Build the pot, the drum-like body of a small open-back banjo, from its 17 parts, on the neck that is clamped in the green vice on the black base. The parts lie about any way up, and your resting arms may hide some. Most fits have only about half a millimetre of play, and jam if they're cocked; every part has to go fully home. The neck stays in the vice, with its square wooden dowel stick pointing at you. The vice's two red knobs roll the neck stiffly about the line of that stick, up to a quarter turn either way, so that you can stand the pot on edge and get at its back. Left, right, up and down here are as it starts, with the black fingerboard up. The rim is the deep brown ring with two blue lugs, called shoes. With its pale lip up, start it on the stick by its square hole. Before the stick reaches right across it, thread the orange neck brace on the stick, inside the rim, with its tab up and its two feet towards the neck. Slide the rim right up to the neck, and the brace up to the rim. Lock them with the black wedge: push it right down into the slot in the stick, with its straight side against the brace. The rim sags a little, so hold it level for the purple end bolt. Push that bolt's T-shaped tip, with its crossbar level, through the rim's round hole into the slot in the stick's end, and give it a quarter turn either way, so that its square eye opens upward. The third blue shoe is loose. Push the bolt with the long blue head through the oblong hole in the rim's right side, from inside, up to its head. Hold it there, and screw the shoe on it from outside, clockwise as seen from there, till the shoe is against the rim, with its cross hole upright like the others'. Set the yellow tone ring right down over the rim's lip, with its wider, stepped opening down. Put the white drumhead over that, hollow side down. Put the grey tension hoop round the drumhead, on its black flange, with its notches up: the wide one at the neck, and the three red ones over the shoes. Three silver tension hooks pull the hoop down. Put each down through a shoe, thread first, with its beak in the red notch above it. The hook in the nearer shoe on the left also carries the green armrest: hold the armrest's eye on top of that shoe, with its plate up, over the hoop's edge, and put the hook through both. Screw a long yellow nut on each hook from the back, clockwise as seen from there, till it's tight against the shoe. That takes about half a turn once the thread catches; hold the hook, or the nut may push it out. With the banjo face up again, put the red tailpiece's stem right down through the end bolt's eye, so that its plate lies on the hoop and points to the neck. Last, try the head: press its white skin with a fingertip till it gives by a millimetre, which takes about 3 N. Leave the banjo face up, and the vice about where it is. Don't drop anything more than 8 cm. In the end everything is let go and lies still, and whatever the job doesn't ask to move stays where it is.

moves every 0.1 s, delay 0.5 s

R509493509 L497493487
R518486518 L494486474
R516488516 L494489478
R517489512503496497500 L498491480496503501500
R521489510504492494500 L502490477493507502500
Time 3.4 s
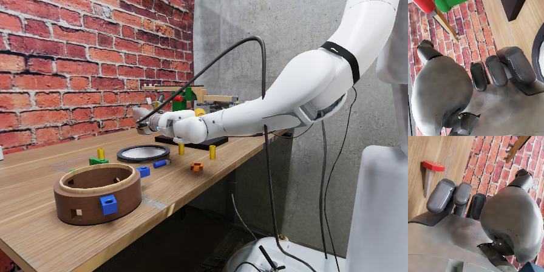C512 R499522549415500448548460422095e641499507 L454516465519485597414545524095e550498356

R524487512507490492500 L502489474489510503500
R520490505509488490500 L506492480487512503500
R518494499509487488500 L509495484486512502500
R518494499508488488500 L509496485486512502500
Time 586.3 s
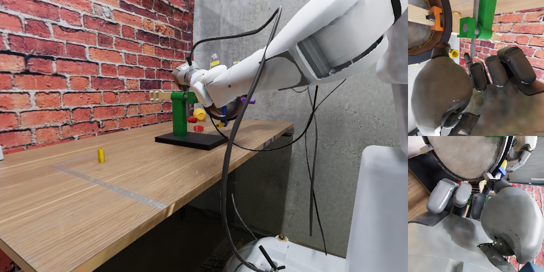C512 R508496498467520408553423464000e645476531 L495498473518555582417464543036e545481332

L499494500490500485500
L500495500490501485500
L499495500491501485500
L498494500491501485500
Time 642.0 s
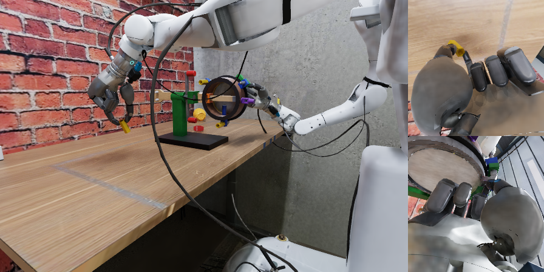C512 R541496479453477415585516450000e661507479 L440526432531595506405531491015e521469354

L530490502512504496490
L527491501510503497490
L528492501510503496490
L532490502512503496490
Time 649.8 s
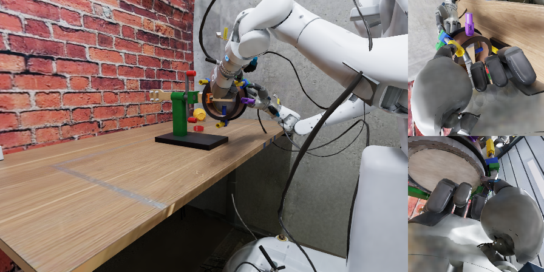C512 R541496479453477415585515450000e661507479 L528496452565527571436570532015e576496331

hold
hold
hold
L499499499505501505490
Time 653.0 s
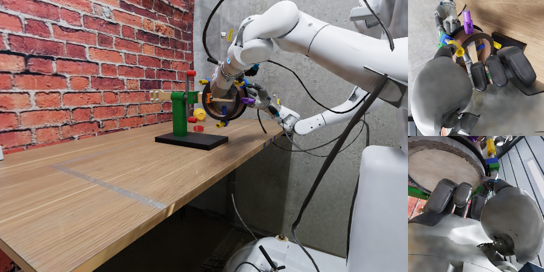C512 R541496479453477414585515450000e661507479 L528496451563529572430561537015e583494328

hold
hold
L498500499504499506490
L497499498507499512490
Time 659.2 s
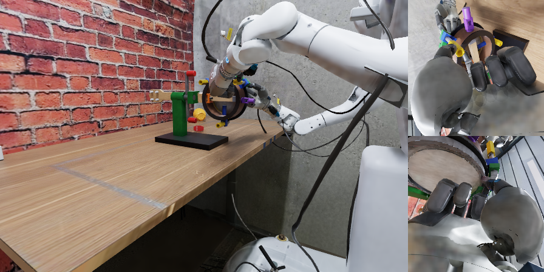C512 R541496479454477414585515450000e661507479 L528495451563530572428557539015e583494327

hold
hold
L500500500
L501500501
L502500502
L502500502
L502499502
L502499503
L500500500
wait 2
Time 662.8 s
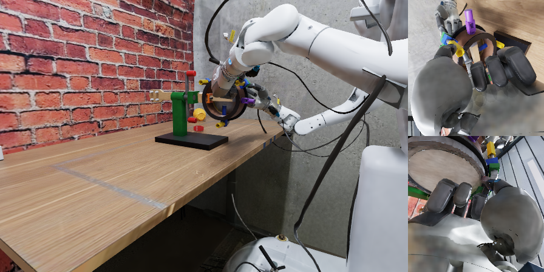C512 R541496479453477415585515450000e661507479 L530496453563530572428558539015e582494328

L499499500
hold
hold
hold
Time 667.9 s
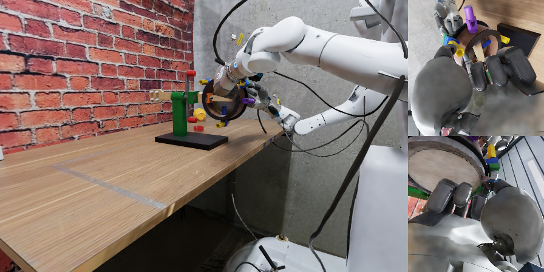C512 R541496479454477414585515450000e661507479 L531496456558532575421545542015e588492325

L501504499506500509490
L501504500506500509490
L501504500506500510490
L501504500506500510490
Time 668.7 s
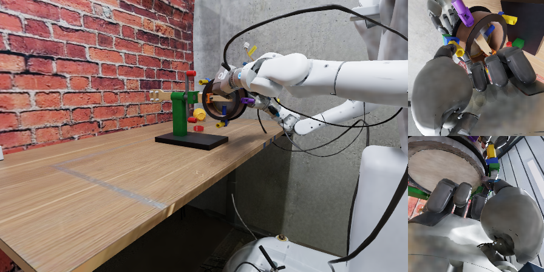C512 R541496479454477414585515450000e661507479 L532496456547534582412511546015e595491325

L500504498507501512490
L501504495507502512490
L501504496507501512490
L499505500508500512490
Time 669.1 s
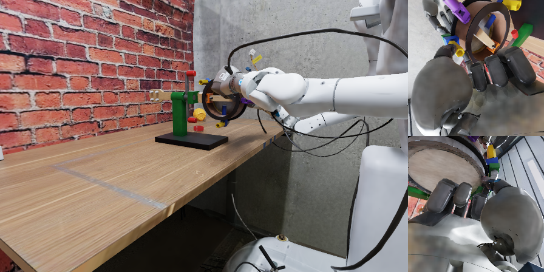C512 R541496479453477414585515450000e661507479 L532497456542533585411494546015e595493327

L498505505508499513490
L497505508507499513490
L497504506507499512490
L499505500506500512490
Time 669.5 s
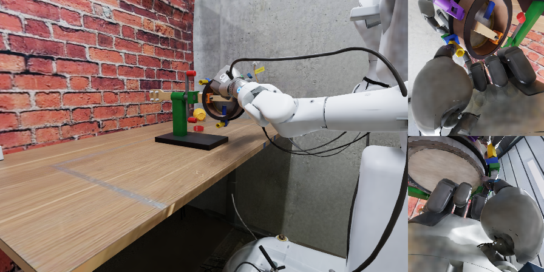C512 R541496479453477414585515450000e661507479 L531497455536530588414474544015e592496331

L502506498506502512490
L502504498505502511490
L500504501505501510490
L500504504505499509490
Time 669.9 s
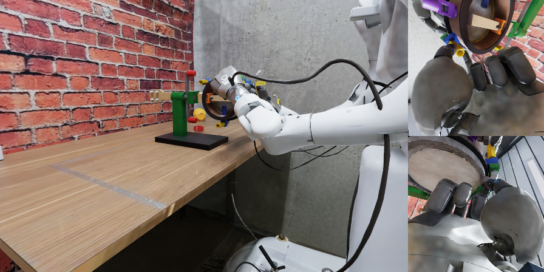C512 R541496479453477415585515449000e661507479 L531497456530525592421453539015e589501338

L499505506505499509490e486503509
L499505505504499508490e484501505
L501505503503500508490
L502507498502501507490
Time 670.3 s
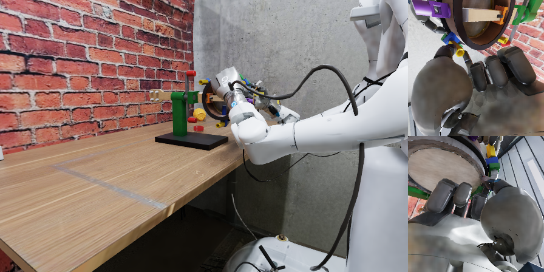C512 R541496479453477415585515450000e661507479 L531498456527521594430437534015e584504344

L502507497501501506490
L501506499501501504490
L501507501501500503490
L500507502
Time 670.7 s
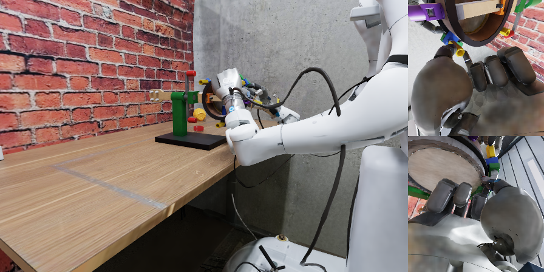C512 R541496479453477415585515449000e661507479 L531498456523515596438426527015e579505348

L500506505499499500490
L501506504
L501506503
L500506502
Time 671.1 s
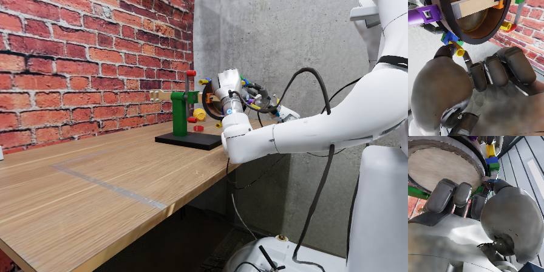C512 R541496479453477415585515450000e661507479 L531498455522513597444421523015e576505350

L500506502
L500506502
L500506502
L500506502
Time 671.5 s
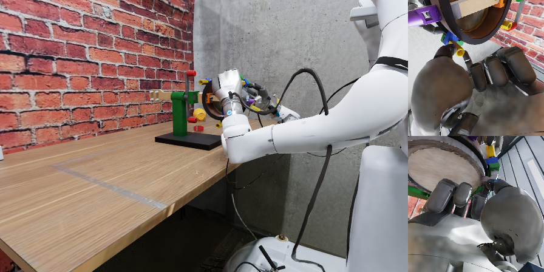C512 R541496479453477415585515450000e661507479 L531498456521511597444420522015e576505351

L500506502
L501506501498500500514
L501505500498500500510
L500505499498500500513
L499504497498500500506
L497503494499500500508
L495502490499500500506
L494502490495500493509
L493501490491500486507
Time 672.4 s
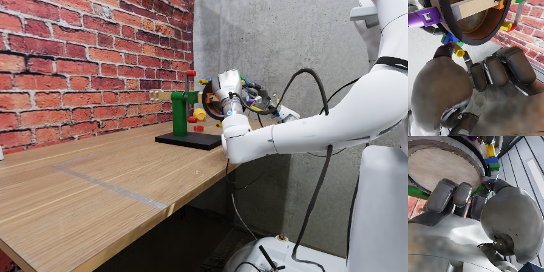C512 R541496479453477415585515450000e661507479 L531498456521512597444420522021e576505351

L497502491489500483500
L499503492489500483500
L501503495489500484500e513484466
L503503497489501483500e511482466
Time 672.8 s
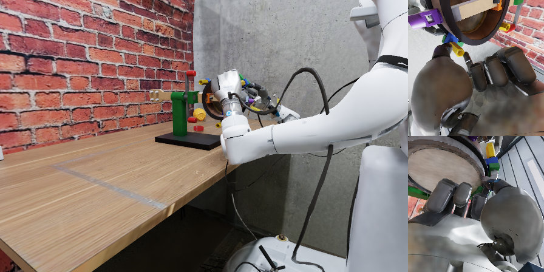C512 R541496479453477415585515450000e661507479 L530499454522514597442422524031e577505349

L506502498489501483500
L506502499489501483500
L505501499490501483500
L503500499490501484500
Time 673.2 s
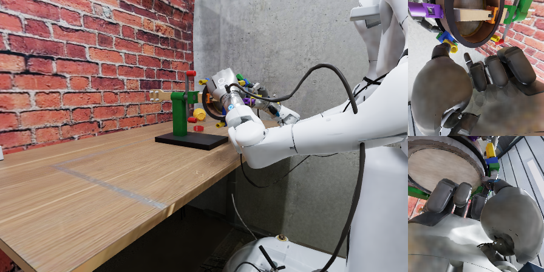C512 R541496479453477415585515450000e661507479 L527499451525521594426441533035e583502340

L503499499489500484500
L502498499489500484500
L503498498490501484500
L502498498490501484500
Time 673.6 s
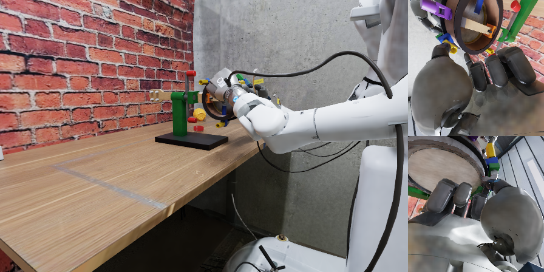C512 R541496479453477415585515450000e661507479 L528499451533528590414471541035e588494328

L501498499490500484500
L501497499490500484500
L501497499489500484500
L501497499489501485500
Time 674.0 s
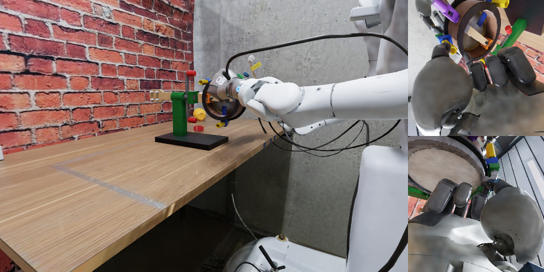C512 R541496479453477415585515450000e661507479 L528499451540532586410495543035e591489321

L501495500490501485500
L498495500490500485500
L498494501490500485500
L497494501491500486500
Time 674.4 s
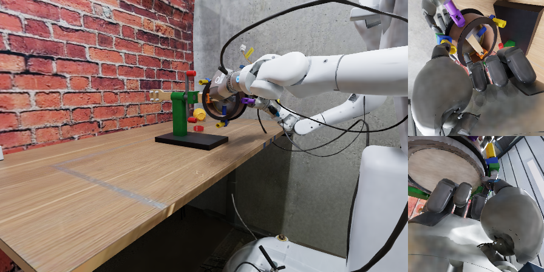C512 R541496479454477414585515450000e661507479 L528499451548533581412524542035e590485317

L497493501491500486500
L496493500490500485500
L496492502490501486500
L495492504491500486500
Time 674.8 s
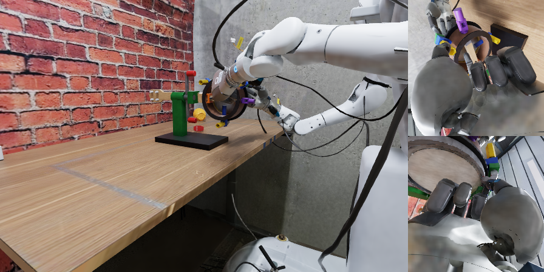C512 R541496479454477414585515450000e661507479 L529500451557532576422551537035e583484317

L496493505491500486500
L497494506491500485500e445482516
L495494505495500492500e461478502
L492498500497499497500e480485498
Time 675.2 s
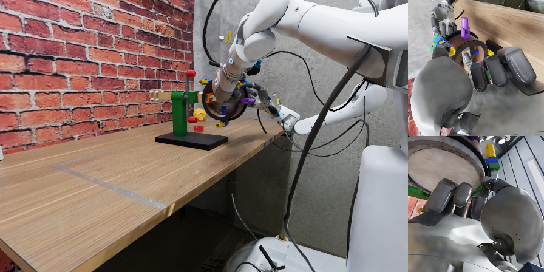C512 R541496479454477414585515450000e661507479 L530499451564528571438573528035e570487323

L494499499
L498500500
hold
hold
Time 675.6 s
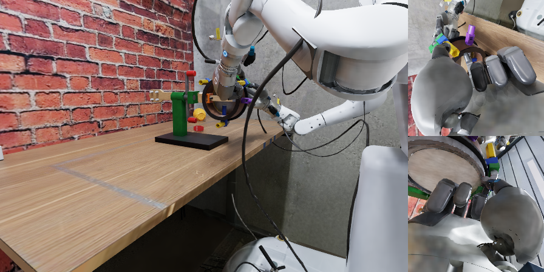C512 R541496479454477414585515450000e661507479 L530498453570522568454587519035e555488332

hold
hold
Le495488491
Le492477484
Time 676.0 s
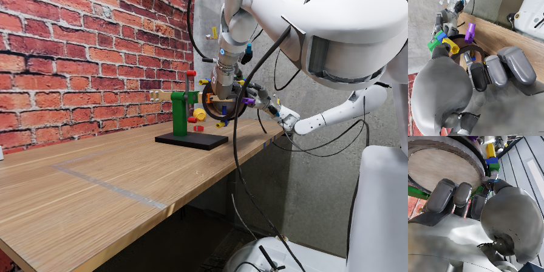C512 R541496479454477414585515450000e661507479 L529497452570522568455588517035e550484331

L499502498
L500503498
L501502499
hold
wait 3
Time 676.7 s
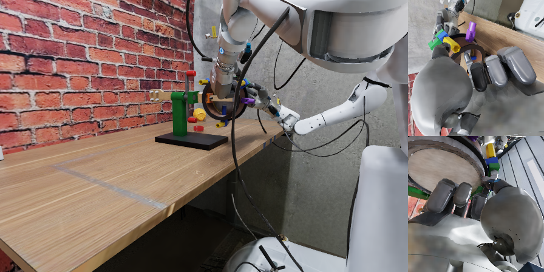C512 R541496479454477414585515450000e661507479 L528497453570522568455588518035e549479327

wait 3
L501499503502501500496
L502498505504503499500
L504500504504503498500e498483488
L503501503503502498500e497481487
L503502503503502499500
L504501503502502499492
L504502503500501499492
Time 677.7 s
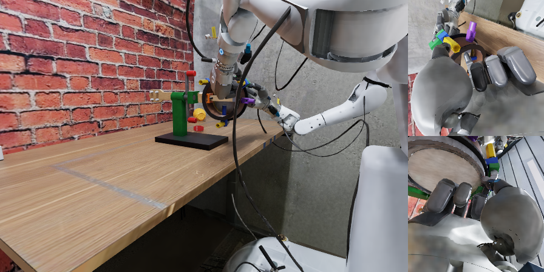C512 R541496479454477414585515450000e661507479 L529496454571520567456587521034e549478326

L503501503
L501499504e496493499
L501499503e497493497
hold
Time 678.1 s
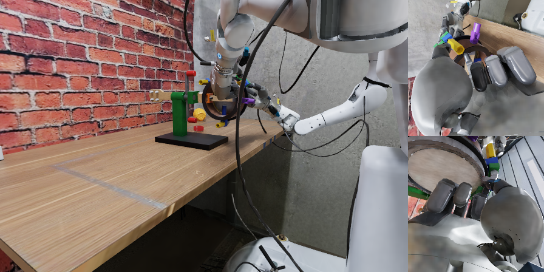C512 R541496479454477414585515450000e661507479 L530496455573517566457587526031e548474323

hold
hold
hold
L499499500500500500476
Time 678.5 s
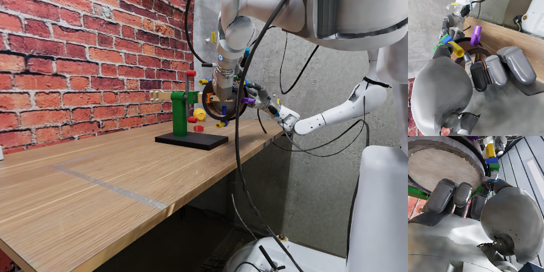C512 R541496479454477414585515450000e661507479 L531496456574516566458587526025e548473323

L500499500500500500476
L500500500500500500487
L500500500501500500487
L500500500500500500487
hold
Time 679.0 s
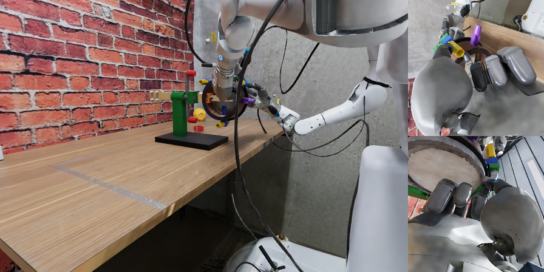C512 R541496479454477414585515450000e661507479 L531497456574516566458587526021e547473323

hold
hold
hold
hold
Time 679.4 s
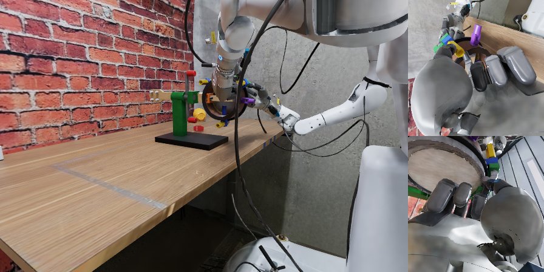C512 R541496479454477414585516450000e661507479 L531497456574516566458587526016e547473323

hold
L501500501
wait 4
L500500500502500502490
L500500500503500505490
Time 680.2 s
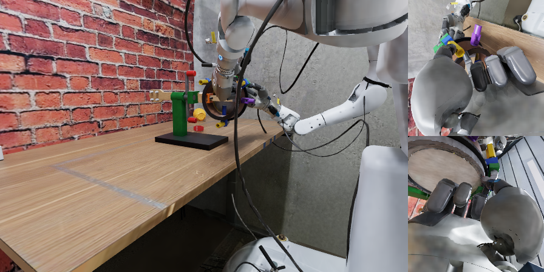C512 R541496479454477414585515450000e661507479 L531497456574516566458587526016e547473323

L501501500505500507490
L501501500505500509490
L502500497505499510490
L503498494506499511490
L504500495506499511490
L504503501505499512490
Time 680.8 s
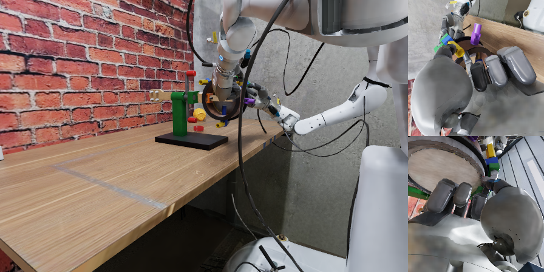C512 R541496479454477414585515450000e661507479 L531497456573518566454584528016e549473322

L505505505506500512490
L505505505507500511490
L504505501507500511490
L506504498508500511490
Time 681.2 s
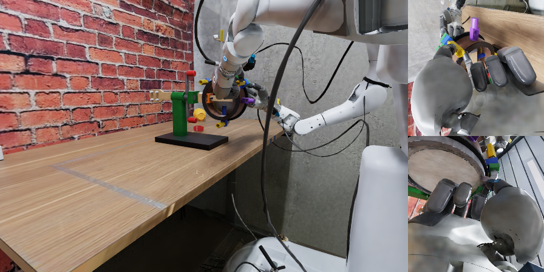C512 R541496479454477414585515450000e661507479 L530496455569524568441573534016e557472317

R500499498 L509502495508501510490
L509503496507501510490
L506504502507500511490
L505506506507499511490
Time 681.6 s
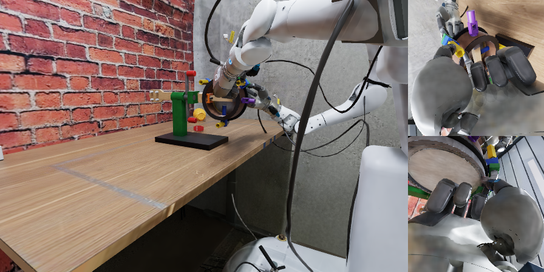C512 R541496480453477415585515449000e661507479 L531496457564530571428557540016e563473314

L503507507506498511490
L504506504507499511490
R500500496 L507504500507501510490
R500500495 L506504494507502510490
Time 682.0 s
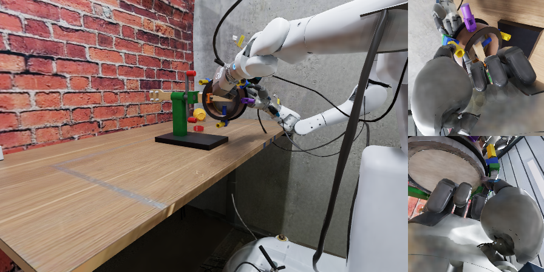C512 R541496479453477415585515450000e661507479 L531496456557534575419538544016e570473312

R500500495 L505503494507502511490
R500499497 L503506499507501511490
R500499498 L503506506507499512490
R500500498 L500507508507498512490
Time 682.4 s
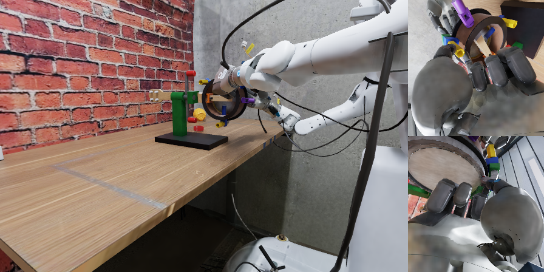C512 R541496480452477415584515449000e661507479 L532497458549535580413518546016e573476313

R500500498 L500507505507499511490
R500499496 L501506499506500512490
R500499496 L501506494505501512490
R500499496 L501506492506501512490
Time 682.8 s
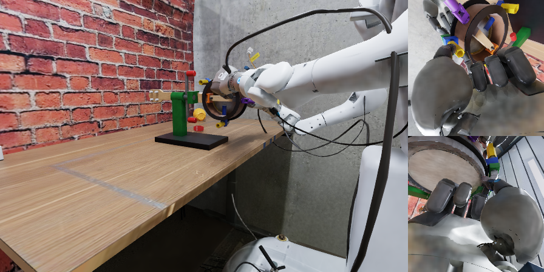C512 R541496480453477415585515449000e661507479 L531497457542534584412495546016e575480315

R500500498 L500507499506500512490
R500500498 L501508507506499512490
R500500498 L501508510506499512490
R500500498 L499508507506499512490
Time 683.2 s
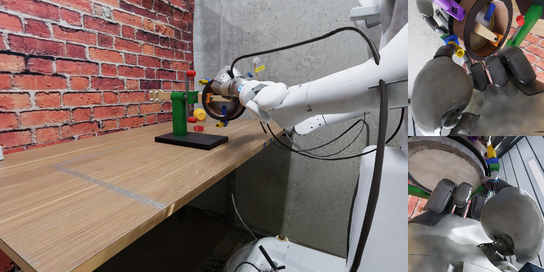C512 R541496480453477415585515449000e661507479 L531497457535532588414474544016e575486320

R500500497 L498508504505499512490
R500500497 L500508500505499512490
R500500497 L501508496504500511490
R500500497 L502508496504500510490
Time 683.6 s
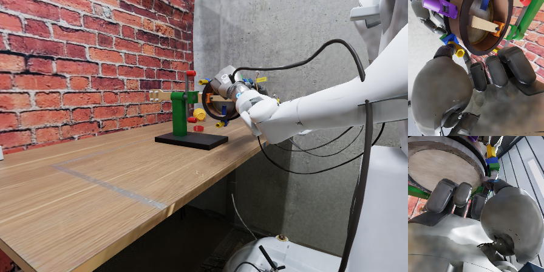C512 R541496480453477415585515449000e661507479 L531497457529527592420454539016e574491326

R500500497 L501508503504499510490e503513519
R500500497 L501508506504499510490e506516524
R500500498 L499508505504499508490
R500500498 L497507503503499507490
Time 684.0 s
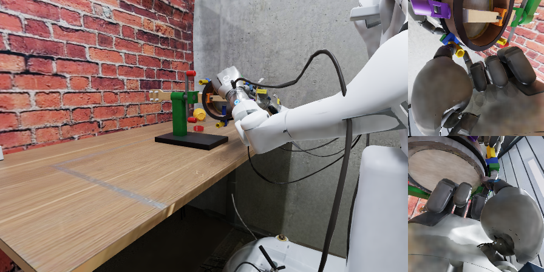C512 R541496480453477415585515449000e661507479 L531497457524522595429438532016e573496332

R500500497 L499507503501499505490
R500500497 L501507503500499504490e510508513
R500500497 L502508503e512508511
R500500497 L502509499
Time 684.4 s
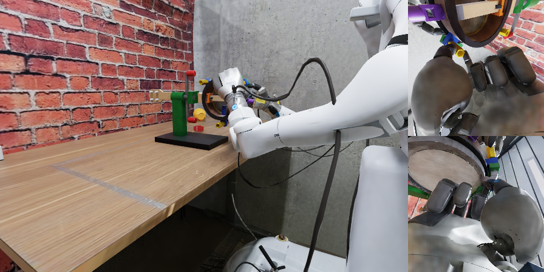C512 R541496480453477415585515449000e661507479 L531498458520517596437427526016e573499338

R500500497 L503509499
R500500498 L503508500
R500500498 L502508500
R500500497 L502508500
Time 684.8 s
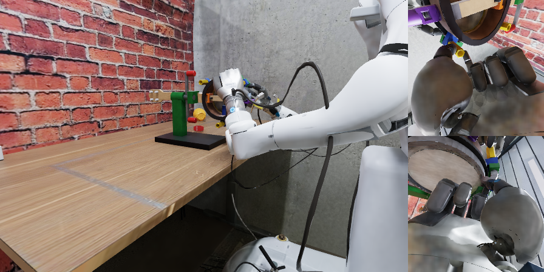C512 R541496480453477415585515449000e661507479 L531498458518514597442422522016e573502342

R500500497 L502508500
R500500497 L502508501
R500500498 L502508501
R500500498 L502508500
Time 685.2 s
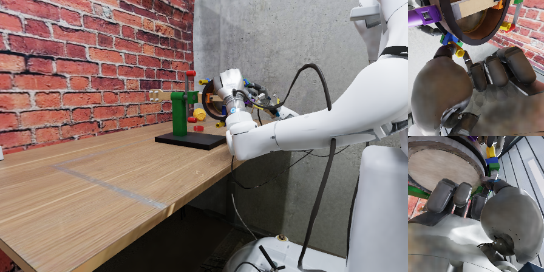C512 R541496480453477415585515449000e661507479 L531498458517514597442421521016e574502343

R500500497 L502508500
R500500497 L502507500497500500514
R500500498 L501506500497500500509
R500500498 L501506499498500500512
R500500497 L500505497499500500506e511505508
R500500497 L498504494499500500508e512506509
R500500498 L494503490499500499506
R500500498 L493503489495499493509
R500500498 L495503491491500486507
R500500498 L499503492489500483500
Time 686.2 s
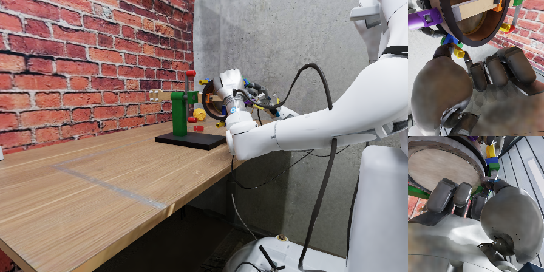C512 R541496480453477415585515449000e661507479 L531499457517516597443421523024e575502343

R500500498 L500503493489500484500e522490477
R500500498 L502502494489500484500
R500500498 L502502496489500483500
R500500498 L504502497490500483500
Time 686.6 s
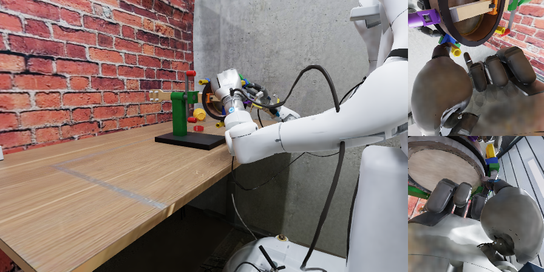C512 R541496480453477415585515449000e661507479 L529499455519518597437427526034e579503343

R500500498 L505502498490501484500
R500500498 L504501499489501484500
R500500498 L504500499489500484500
R500500498 L505500498490500484500
